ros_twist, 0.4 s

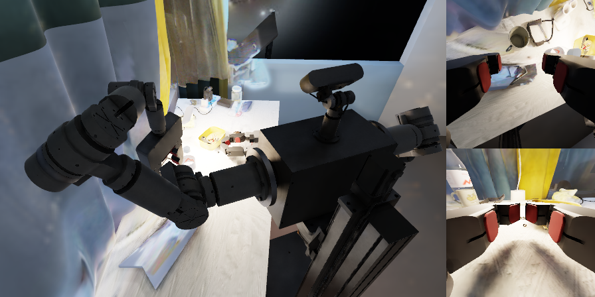R 586 106 61, 43 88 -17, 90 -44 -2, 3. L 324 421 221, 31 -2 -95, 60 -78 21, 106. Camera -431 449 981, 71 -25 -66, -33 -94 0

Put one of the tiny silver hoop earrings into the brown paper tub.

right_twist: {linear: {x: 0.007, y: 0.008, z: 0.052}, angular: {x: -0.44, y: 0.22, z: 0.02}}
right_gripper: {position: 0.000}
left_twist: {linear: {x: 0.000, y: 0.000, z: 0.000}, angular: {x: 0.00, y: 0.00, z: 0.00}}
left_gripper: {position: 0.106}
